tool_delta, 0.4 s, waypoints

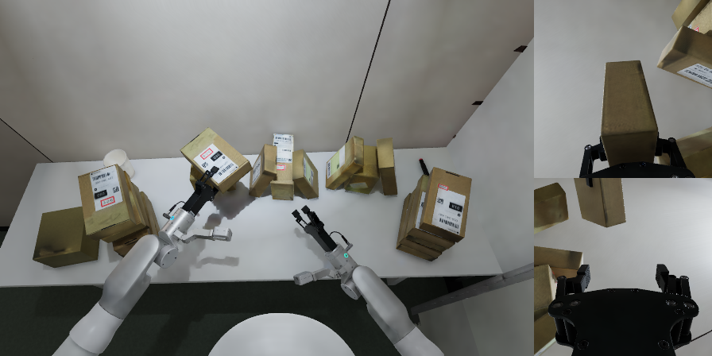R 65 815 351, -62 -39 68, 31 -92 -25, 70. L -182 758 446, 54 -4 84, 12 99 -3, 48. Camera 1030, -4 87 50, 100 4 0

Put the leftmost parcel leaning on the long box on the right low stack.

R500500500500500500500 L572500520491538536455
